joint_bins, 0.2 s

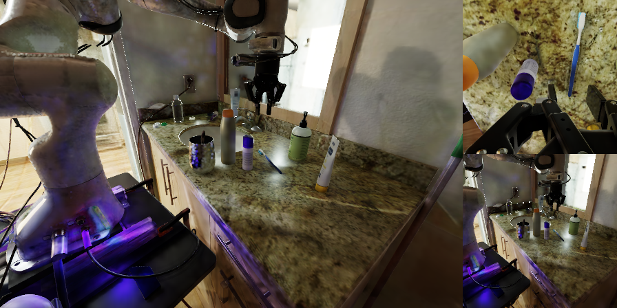R joints 64 49 -95 -118 44 104 69, 503 -168 186, -8 -6 -99, 87 -50 -4, 39. Camera -18 -507 327, 66 61 -44, 68 -73 2

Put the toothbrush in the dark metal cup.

128 149 143 131 131 138 143 112
